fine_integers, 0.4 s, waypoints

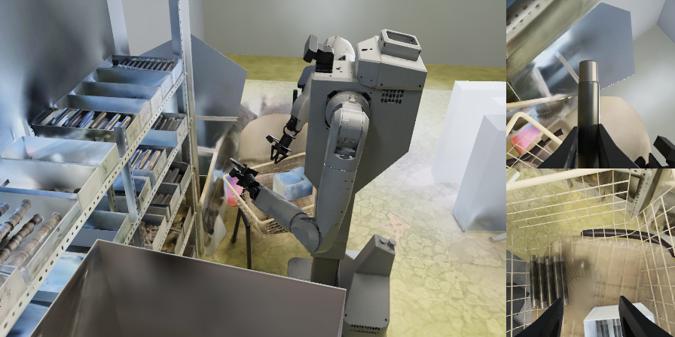R 298 -391 286, 45 40 -80, 48 -86 -16, 45. L 445 -177 370, 54 -84 10, -56 -27 78, 16. Camera 140 1575 1577, 11 -82 -56, -99 -14 0
29808,-39098,28570,-26560,-6119,-8025,4518,44527,-17682,36951,15542,-793,9947,1601

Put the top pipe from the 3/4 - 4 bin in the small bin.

35352,-34158,34224,-25039,-4433,-9817,4640,42542,-22175,34612,14416,-1812,10460,908
